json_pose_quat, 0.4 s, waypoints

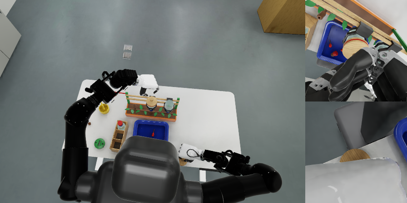R 190 -216 35, -37 17 -91, 41 91 0, 15, tips -36 136 188, -37 174 197, -41 131 146, -61 134 136, -82 139 129. L 488 2 273, -36 -20 -91, 48 -88 0, 35, tips 52 109 186, 56 179 197, 56 125 144, 76 130 135, 97 134 126. Camera -5 -34 1180, 44 2 -90, 8 -100 2
{"right": {"position": [0.190, -0.216, 0.035], "rotation": [0.205, -0.204, -0.956, -0.044], "gripper": 0.015, "thumb": [-0.036, 0.136, 0.188], "index": [-0.037, 0.174, 0.197], "middle": [-0.041, 0.131, 0.146], "ring": [-0.061, 0.134, 0.136], "little": [-0.082, 0.139, 0.129]}, "left": {"position": [0.488, 0.002, 0.273], "rotation": [0.052, 0.947, 0.244, -0.201], "gripper": 0.035, "thumb": [0.052, 0.109, 0.186], "index": [0.056, 0.179, 0.197], "middle": [0.056, 0.125, 0.144], "ring": [0.076, 0.130, 0.135], "little": [0.097, 0.134, 0.126]}}

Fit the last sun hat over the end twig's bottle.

{"right": {"position": [0.268, -0.189, 0.157], "rotation": [0.198, -0.256, -0.945, -0.056], "gripper": 0.000}, "left": {"gripper": 0.040, "thumb": [0.052, 0.110, 0.186]}}
